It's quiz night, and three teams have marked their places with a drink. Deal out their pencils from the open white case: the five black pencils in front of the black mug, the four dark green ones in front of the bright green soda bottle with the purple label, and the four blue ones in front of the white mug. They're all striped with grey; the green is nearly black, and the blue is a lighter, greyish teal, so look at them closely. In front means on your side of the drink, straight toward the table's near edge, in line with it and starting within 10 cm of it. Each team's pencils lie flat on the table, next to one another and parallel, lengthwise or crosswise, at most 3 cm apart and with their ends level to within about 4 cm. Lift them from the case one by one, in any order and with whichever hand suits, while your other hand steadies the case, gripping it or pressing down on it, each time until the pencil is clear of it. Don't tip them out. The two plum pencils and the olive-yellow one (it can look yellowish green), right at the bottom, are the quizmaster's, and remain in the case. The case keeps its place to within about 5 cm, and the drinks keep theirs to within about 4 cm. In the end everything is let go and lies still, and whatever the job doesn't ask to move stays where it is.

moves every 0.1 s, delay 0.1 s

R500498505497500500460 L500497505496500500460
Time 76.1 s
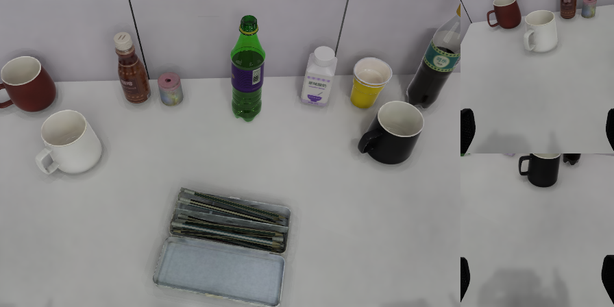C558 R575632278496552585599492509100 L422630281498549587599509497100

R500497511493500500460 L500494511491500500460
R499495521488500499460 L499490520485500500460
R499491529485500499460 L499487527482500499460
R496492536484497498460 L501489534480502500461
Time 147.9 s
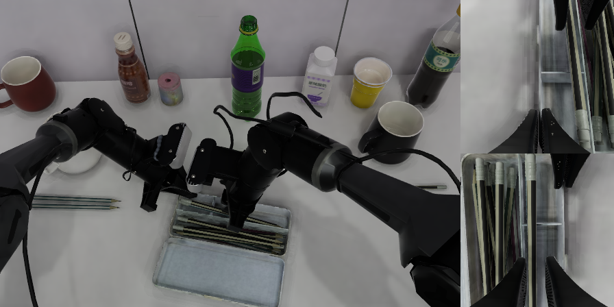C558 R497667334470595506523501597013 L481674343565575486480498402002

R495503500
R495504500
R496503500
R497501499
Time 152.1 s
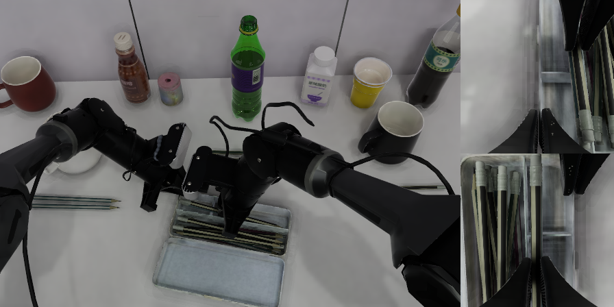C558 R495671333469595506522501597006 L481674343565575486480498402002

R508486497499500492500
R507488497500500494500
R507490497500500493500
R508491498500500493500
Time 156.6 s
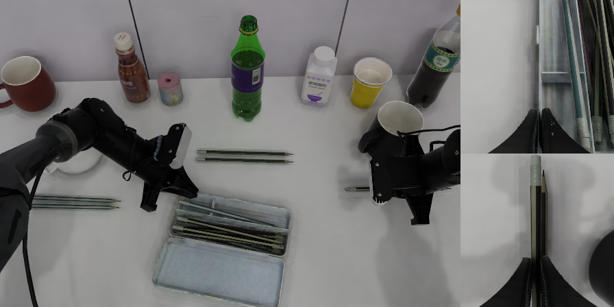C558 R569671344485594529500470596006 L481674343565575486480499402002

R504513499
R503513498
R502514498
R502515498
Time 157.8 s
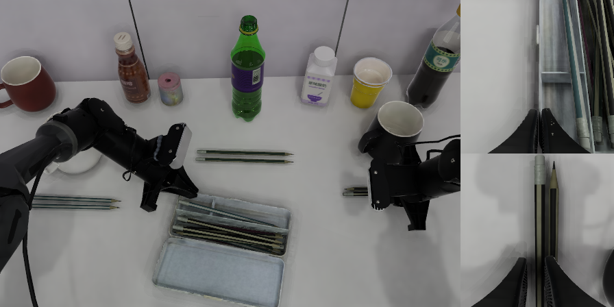C558 R570677344484594530500470595012 L481674343565575486480499402002

hold
hold
hold
hold
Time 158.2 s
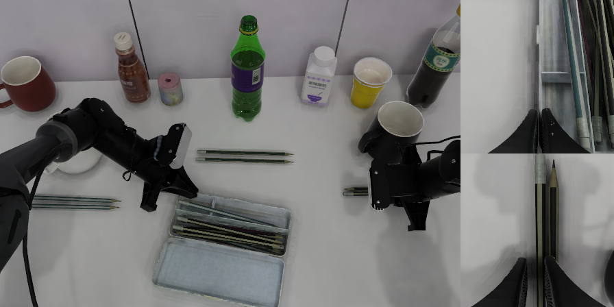C558 R570677344484594530501470595012 L481674343565575486480499402002

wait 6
R500492496
R500483493
R488477490
R476473490
R466474490
R462475490499500499500
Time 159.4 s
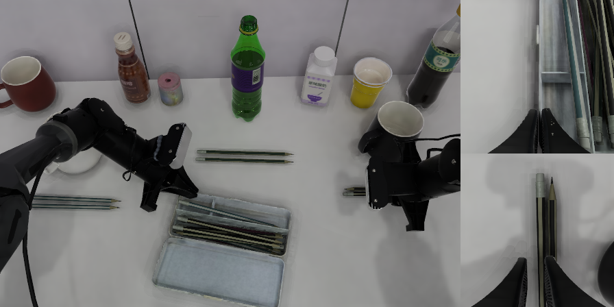C558 R567673342484594530502470595012 L481674343565575486480499402002

R461478491499501500500
R460479494499502500500
R459481496498502501500
R458483497498503501500
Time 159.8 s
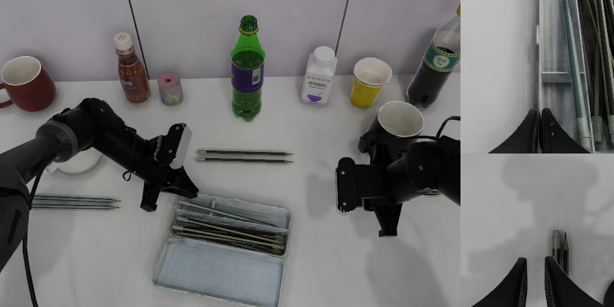C558 R553668337484595526503474597012 L481674343565575486480499402002

R458487495497504502500
R458491494496505502500
R458494494495505502500
R458495495494505502500
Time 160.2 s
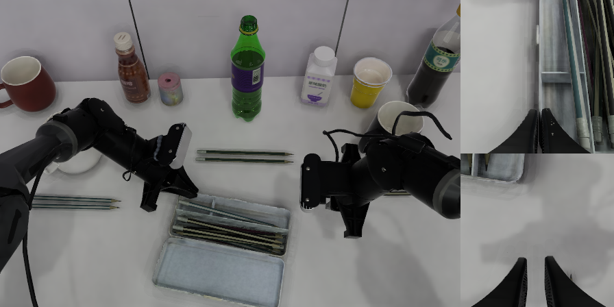C558 R539666335483596522508479597012 L481674343565575486480499402002

R457495495494504502500
R457494494494504502500
R457494494495505502500
R456494493495505502500
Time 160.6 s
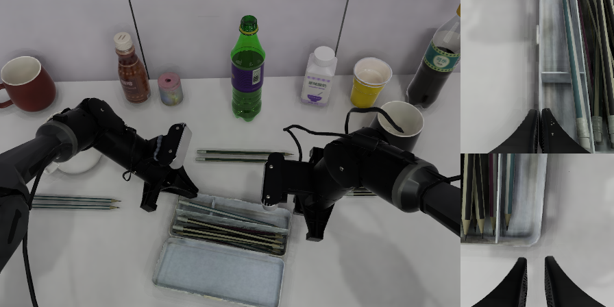C558 R527666333482597517512486598012 L481674343565575486480499402002

R456494493495505502500
R456494493494505503500
R456494493494505503500
R459493493495505503500
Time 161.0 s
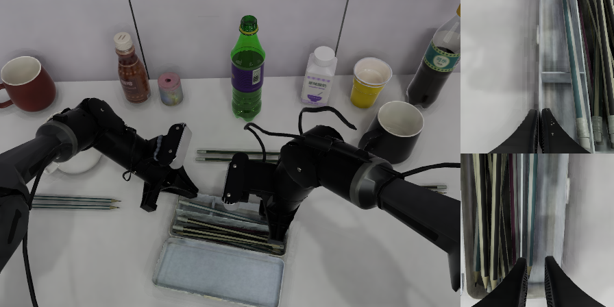C558 R513666330481597511518492598012 L481674343565575486480499402002

R469493494496503502500
R474496495497503502500
R477497496497502502500
R478498496498502502500
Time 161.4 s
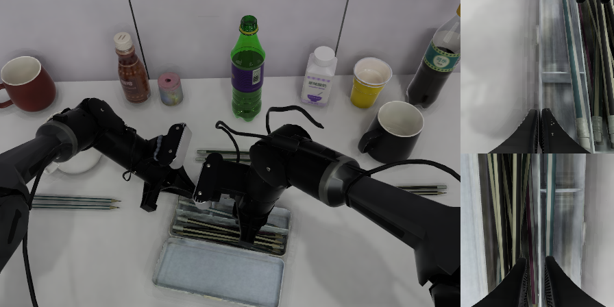C558 R502667329479598507522498597012 L481674343565575486480499402002

R480498496498502502500
R484496497
R488497498
R492499499
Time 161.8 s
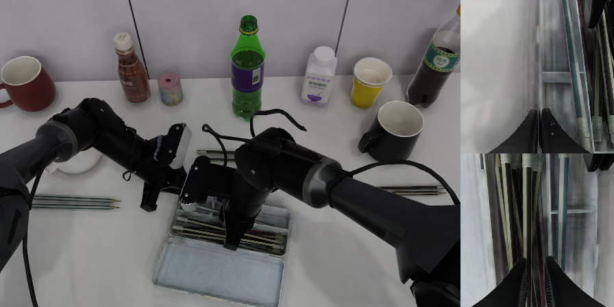C558 R498669327478598505524501597012 L481674343565575486480499402002

R493501500
R493502500
R493503500
R494501499
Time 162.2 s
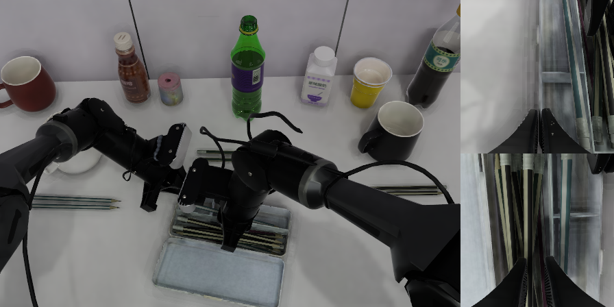C558 R497670328478598504525501597012 L481674343565575486480499402002

R495499499
R495498499
R495497499
R495497499
R495497499
R496497499
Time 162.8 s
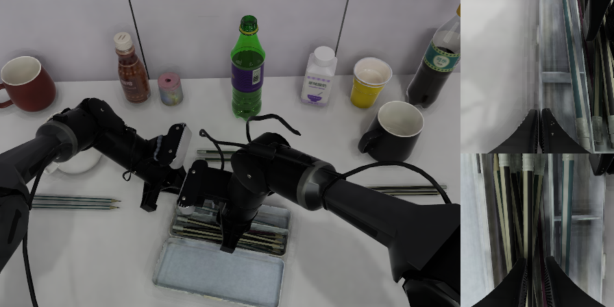C558 R497671327478598504525501597012 L481674343565575486480499402002

R497497500
R498497501
R499497501
R499497501
R499498501
R499498501
R499498501
R499498501
hold
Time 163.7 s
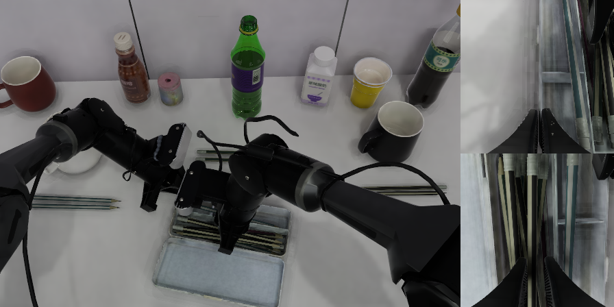C558 R496671327478597505525501597012 L481674343565575486480499402002

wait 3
R500500500
R500501500
R500503500
R500505500
R500506500
R501507499
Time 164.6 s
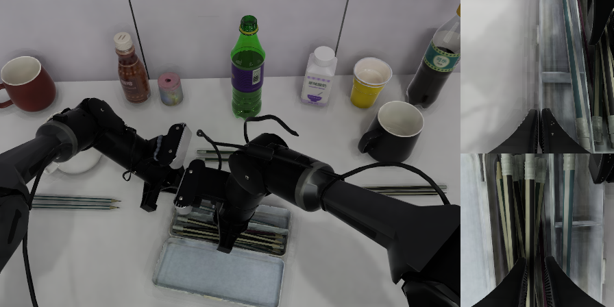C558 R495671328477597506525500597012 L481674343565575486480499402002

R502507498
R502507497
R503508497
R503508497
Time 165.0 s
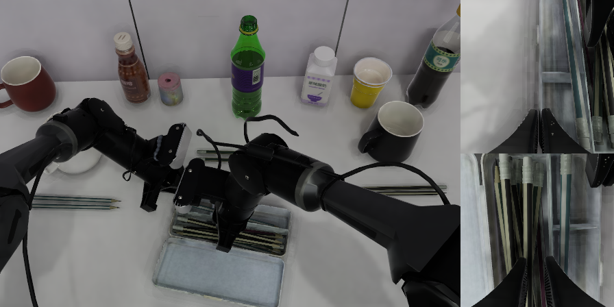C558 R495671328476597506525500597012 L481674343565575486480499402002

R503508497
R503507497
R502505498
R502504498
R502504498
R502504498
R502503498
R502503498
R502503498
R502503498
R501499498
R501496498
R501492498
R500488498498501499500
R500488498
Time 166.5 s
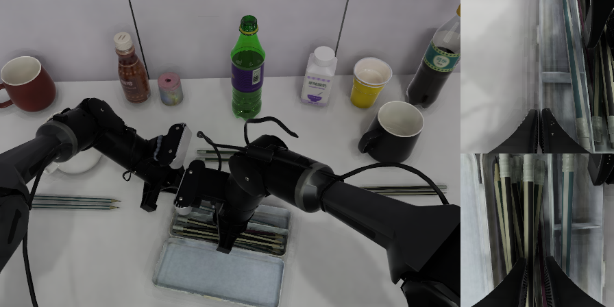C558 R495671328477597506525500597012 L481674343565575486480499402002

R499489499
R496491503
R495493505503500503500
R495493505504500503500
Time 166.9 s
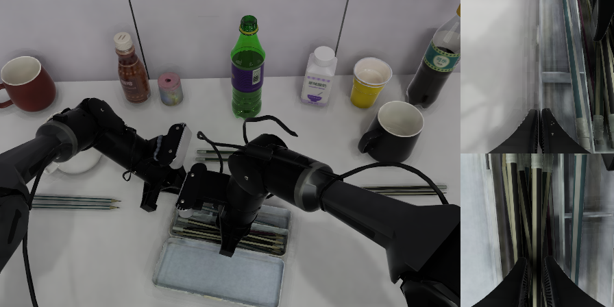C558 R497672326480598502525503597012 L481674343565575486480499402002

R495492505503500503500
R495491505503500503500
R495490505503500502500
R495490505503500502500
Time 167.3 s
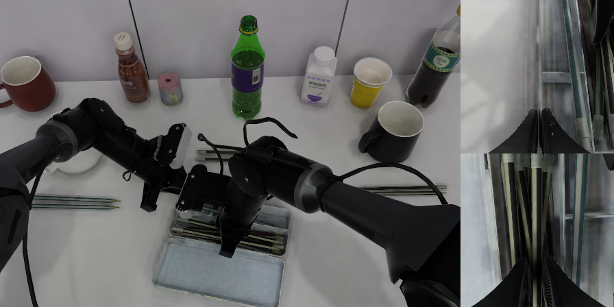C558 R497672326479598502525503597012 L481674343565575486480499402002

R495490505503500502500
R496490505503500502500
R496491505503500502500
R497492505502500502500
R498493503
R499495502
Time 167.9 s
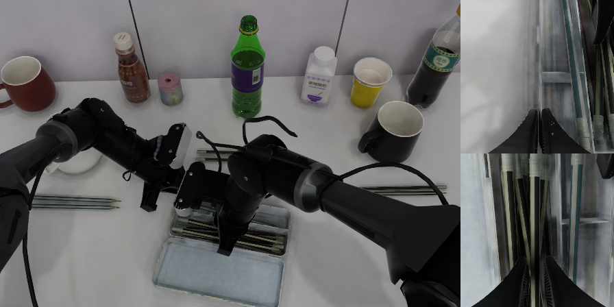C558 R496671326478598503525502597012 L481674343565575486480499402002

R500498501
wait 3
R502501498
R503502496
R502504496
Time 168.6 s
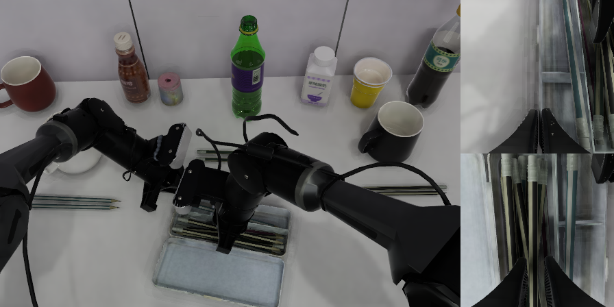C558 R495670327477597505525501597012 L481674343565575486480499402002

R502506497
R502508497
R502510497
R503511497
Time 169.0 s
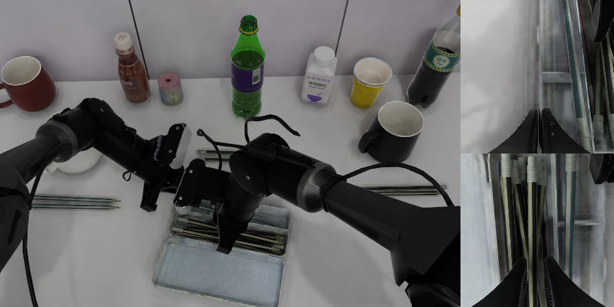C558 R495670327477597505525501597012 L481674343565575486480499402002

R503511497
R502510496
R502509496
R502509496
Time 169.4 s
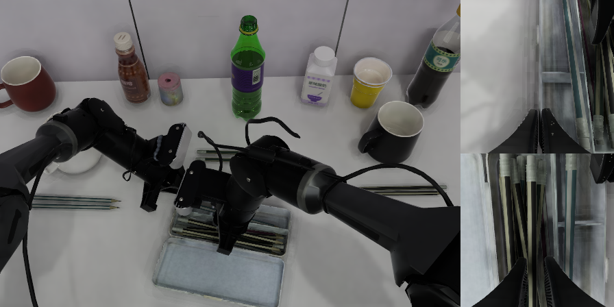C558 R495670327476597506526500597012 L481674343565575486480499402002

R503509496
R503508496
R502507497
R501505498
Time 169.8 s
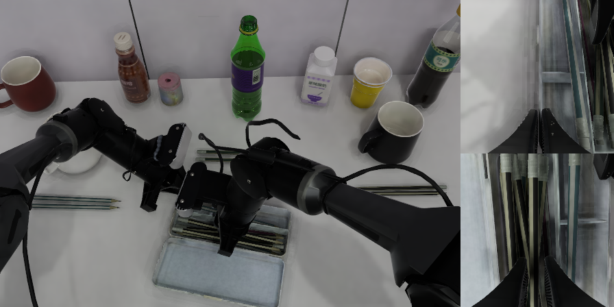C558 R496671326477597505526501597012 L481674343565575486480499402002

R500504499
R500502499
hold
hold
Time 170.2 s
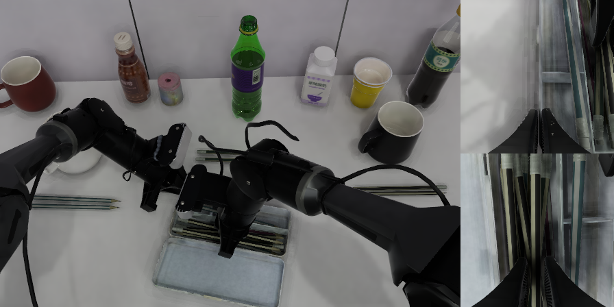C558 R496672326477597504525501597012 L481674343565575486480499402002

hold
R500500500500500500495
R500500500500500500495
R500500500500500500495
R500500500500500500495
hold
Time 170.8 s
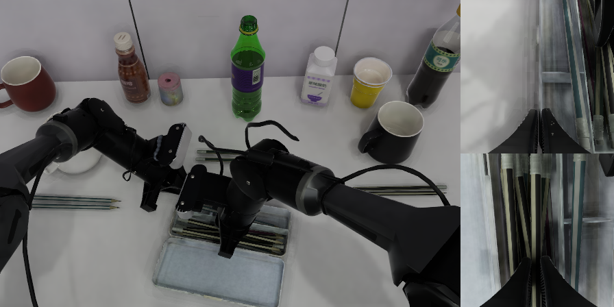C558 R496672326477597504525502597006 L481674343565575486480499402002

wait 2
R500498500500500500506
R500497500
R501493500
R502490500
R506486499
R509482498
R512478497
R515478497
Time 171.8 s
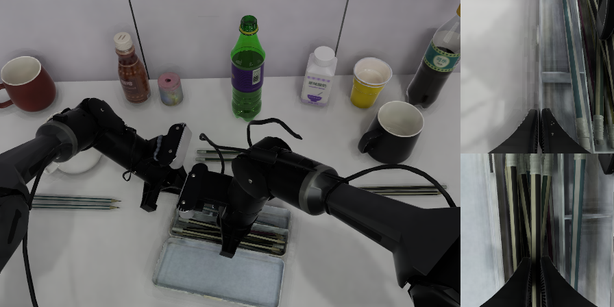C558 R497670325477597504525502597006 L481674343565575486480499402002

R512484498
R508490498
R504494499
R503495499
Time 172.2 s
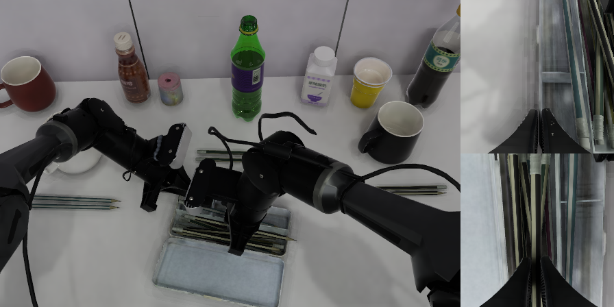C558 R500667325477597504525501597006 L481674343565575486480499402002

R503494499
R503494499
R502495500
R501497500
hold
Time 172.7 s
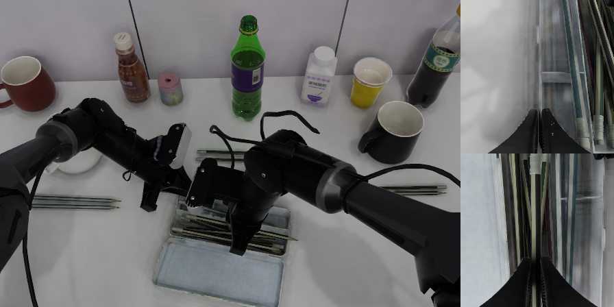C558 R500666324477597504525502597006 L481674343565575486480499402002

hold
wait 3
R510500503501499500500
R519500505502498500500
R530502507502497500500
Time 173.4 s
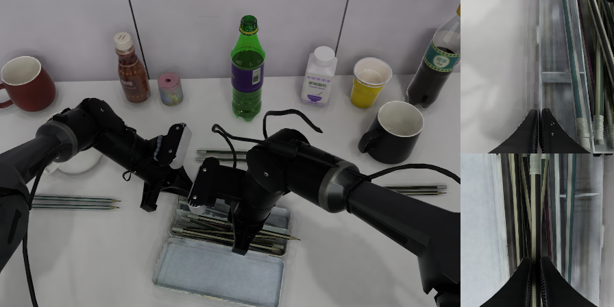C558 R502665325478597504525502597006 L481674343565575486480499402002

R535503509503496500500
R537503509504496500500
R538503510504496500500
R537503510504495500500
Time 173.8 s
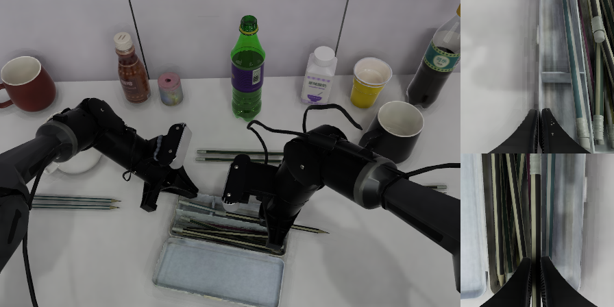C558 R514665327478597505521500598006 L481674343565575486480499402002

R538503510504495500500
R538503510504495500500
R538503510504496500500
R538503510504496500500
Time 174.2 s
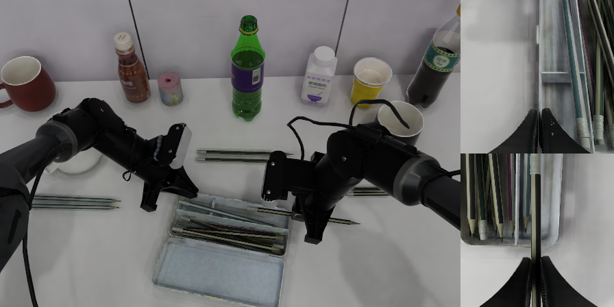C558 R528666330478597507517497599006 L481674343565575486480499402002

R538504509503496500500
R538504509503495500500
R538504509504495500500
R538503509504495500500
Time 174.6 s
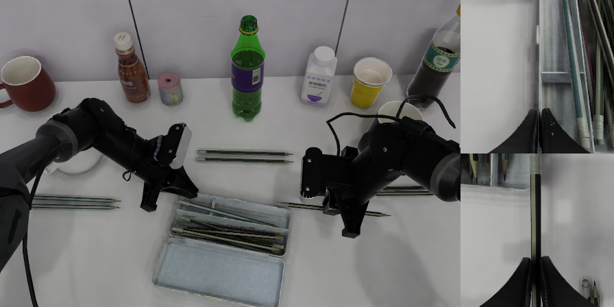C558 R541667333477597509513494599006 L481674343565575486480499402002

R538503509504495500500
R538504509503495500500
R538504509503496500500
R538504508503496500500
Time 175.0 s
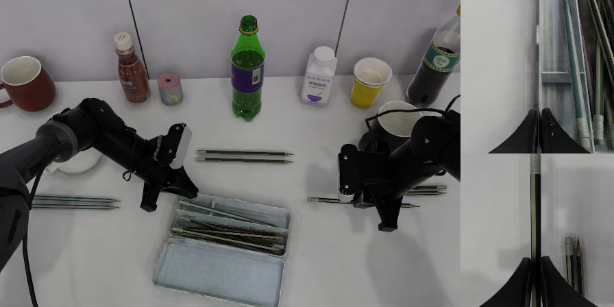C558 R554667336477597511508490599006 L481674343565575486480499402002

R538505507502495499500
R535509507502495499500
R530511506501496500500
R524512507501497500500
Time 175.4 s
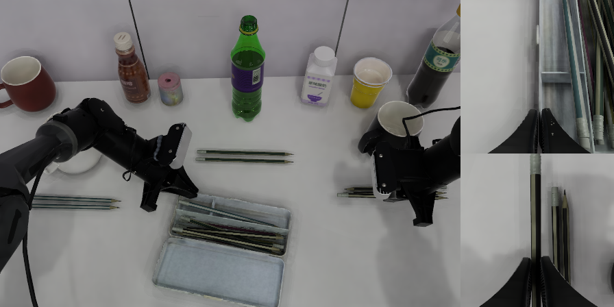C558 R566667338477596514504486599006 L481674343565575486480499402002

R514515506
R507516505
R503517505
R502517503
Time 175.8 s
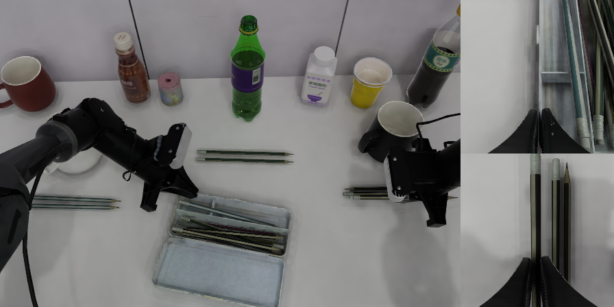C558 R572670339476596514502486599006 L481674343565575486480499402002

R502517501
R501514500
R501514499
R500514499
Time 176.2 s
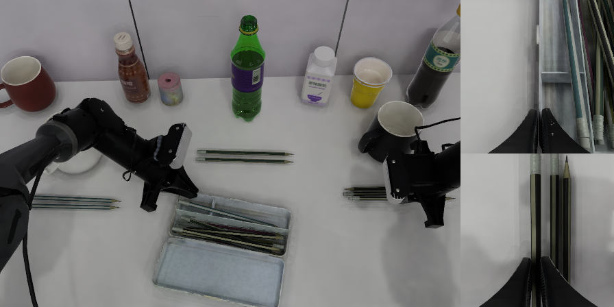C558 R572673340476596515501485599006 L481674343565575486480499402002

R500515499
R500513499
R500511499
R500509499499500500514
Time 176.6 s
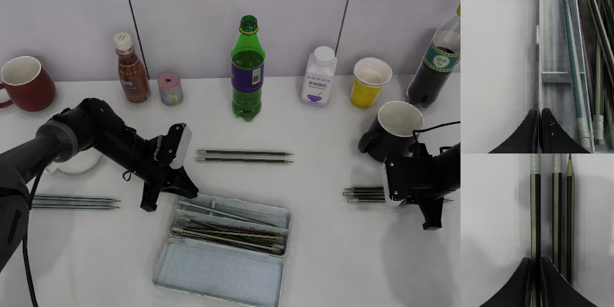C558 R572675340476596515501485599006 L481674343565575486480499402002

R500508499499500500505
R500508498
R500507498
R500506499
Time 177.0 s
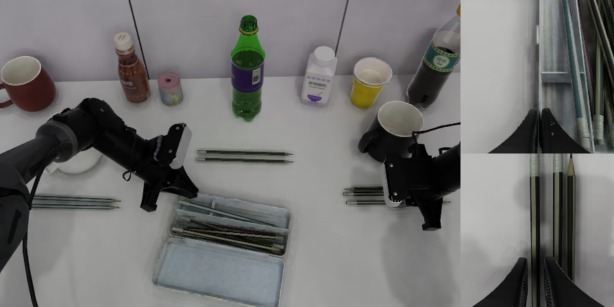C558 R572676340476596515501485599011 L481674343565575486480499402002

R500504499
hold
hold
hold
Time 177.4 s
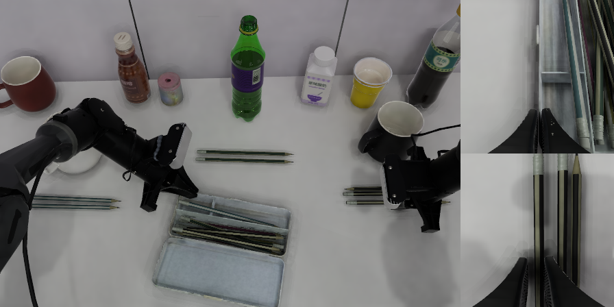C558 R572677340476596514501486599011 L481674343565575486480499402002

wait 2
R500491499
R501482497
R490476496
R478471496
R469472496
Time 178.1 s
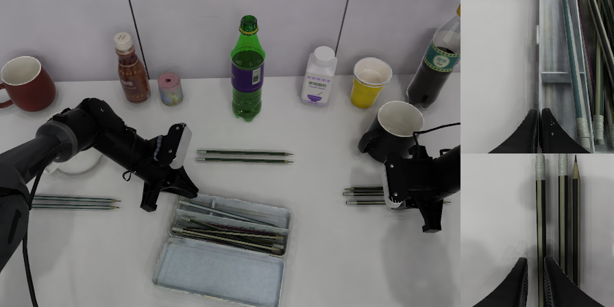C558 R571674339475596514503486599011 L481674343565575486480499402002

R464474495
R463477495500500498500
R462480494499501497500
R462483493499502496500
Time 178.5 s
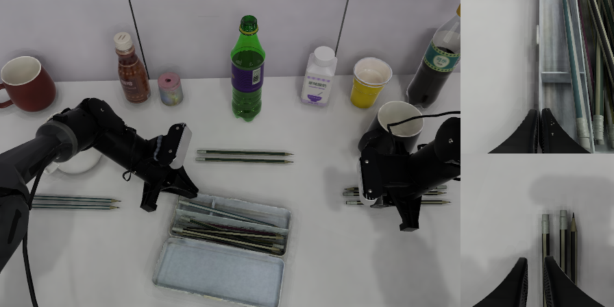C558 R559668337476596513502487599011 L481674343565575486480499402002

R462486492499503496500
R462489491499504496500
R463490491498505495500
R462491491498505495500
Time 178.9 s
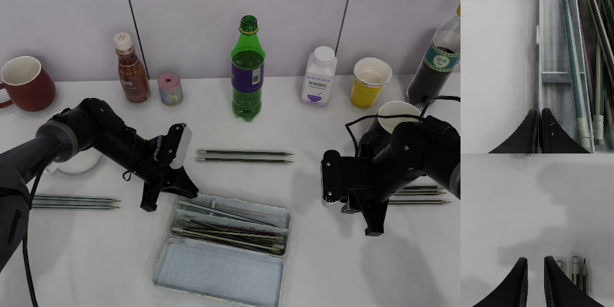C558 R545666333480597510505491599011 L481674343565575486480499402002

R462492491498505495500
R462495491497505494500
R463497490497505494500
R463497490497505494500
